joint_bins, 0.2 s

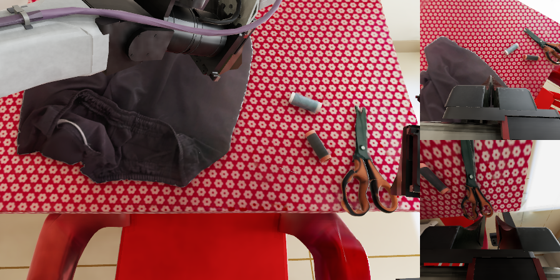R joints 28 68 38 -47 9 35, 172 -317 52, 28 -4 -96, -14 -99 0, 26. L joints -47 126 103 -16 12 8, 376 -56 117, 36 -70 -62, -88 -47 2, 0. Camera 44 7 552, 40 -3 -92, -4 -100 2

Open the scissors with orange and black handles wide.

128 129 129 127 128 128 76 128 128 128 128 128 128 0
